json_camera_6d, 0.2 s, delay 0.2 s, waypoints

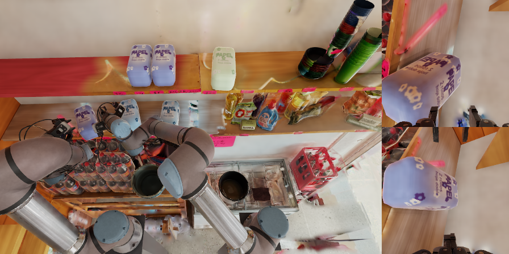R -473 -62 1156, -58 -23 78, -20 -89 -41, 0. L -631 -12 1122, 5 -44 90, -20 -89 -42, 41. Camera 1096, -1 -57 -82
{"right": {"position": [-0.473, -0.062, 1.156], "rotation": [-0.792, 0.396, -0.465, -0.201, -0.888, -0.413], "gripper": 0.000}, "left": {"position": [-0.631, -0.012, 1.122], "rotation": [-0.979, 0.157, 0.132, -0.198, -0.886, -0.419], "gripper": 0.041}}

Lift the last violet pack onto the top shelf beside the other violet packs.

{"right": {"position": [-0.489, -0.057, 1.174], "rotation": [-0.775, 0.409, -0.481, -0.237, -0.895, -0.379], "gripper": 0.000}, "left": {"position": [-0.646, -0.003, 1.134], "rotation": [-0.975, 0.185, 0.125, -0.221, -0.890, -0.398], "gripper": 0.041}}
